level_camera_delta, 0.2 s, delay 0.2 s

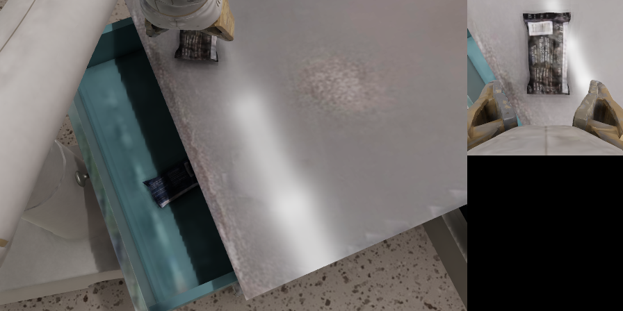R -59 567 364, 1 97 24, 100 0 -6, 98. Camera 625, 0 95 30, 100 0 0

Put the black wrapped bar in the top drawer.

R506508523500498500502
